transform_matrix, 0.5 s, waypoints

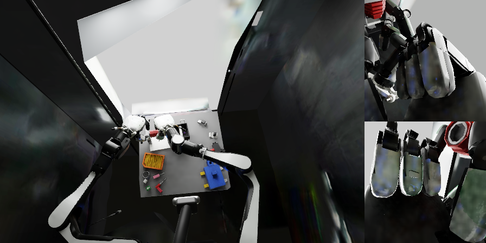R 517 148 121, -10 81 -57, -99 -12 0, 29, tips 47 95 69, 52 43 77, 23 78 2, 36 76 -13, 48 75 -28. L 491 188 197, -2 -75 -66, 99 -12 11, 23, tips 30 -100 64, 34 -55 69, 9 -85 -1, 27 -83 -16, 40 -82 -29. Camera 74 8 1189, 43 0 -90, -4 -100 -2
right matrix: 0.065 -0.993 -0.102 0.517 -0.569 -0.121 0.813 0.148 -0.820 0.005 -0.573 0.121; gripper: 0.029; thumb: 0.047 0.095 0.069; index: 0.052 0.043 0.077; middle: 0.023 0.078 0.002; ring: 0.036 0.076 -0.013; little: 0.048 0.075 -0.028
left matrix: 0.166 0.986 -0.017 0.491 0.653 -0.123 -0.747 0.188 -0.739 0.113 -0.664 0.197; gripper: 0.023; thumb: 0.030 -0.100 0.064; index: 0.034 -0.055 0.069; middle: 0.009 -0.085 -0.001; ring: 0.027 -0.083 -0.016; little: 0.040 -0.082 -0.029

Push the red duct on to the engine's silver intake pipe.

right matrix: 0.066 -0.993 -0.101 0.516 -0.568 -0.121 0.814 0.151 -0.820 0.004 -0.572 0.119; gripper: 0.019; thumb: 0.047 0.095 0.070
left matrix: 0.164 0.986 -0.008 0.491 0.653 -0.115 -0.748 0.192 -0.739 0.117 -0.663 0.199; gripper: 0.028; index: 0.034 -0.056 0.069
